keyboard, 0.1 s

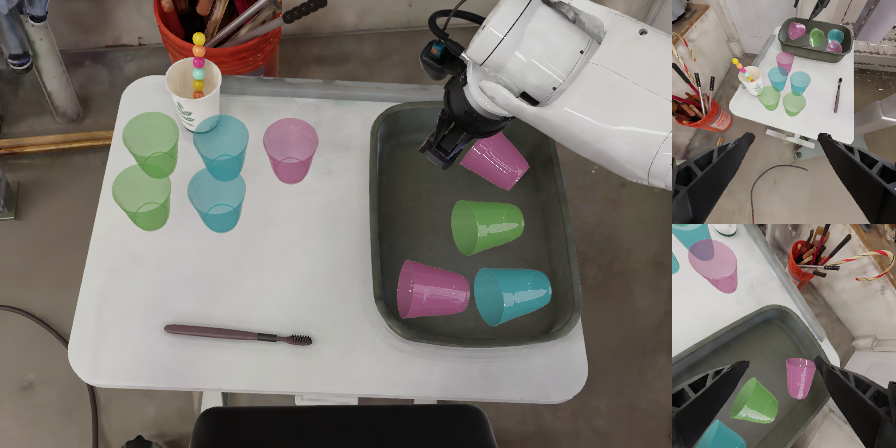R 164 717 557, -10 92 38, 59 -26 77, 83. L -363 633 487, 54 83 15, 27 0 -96, 84. Camera 858, 2 87 50, 100 -3 0

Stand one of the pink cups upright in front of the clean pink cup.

R> d16 f12 w4 k3 e2 l2
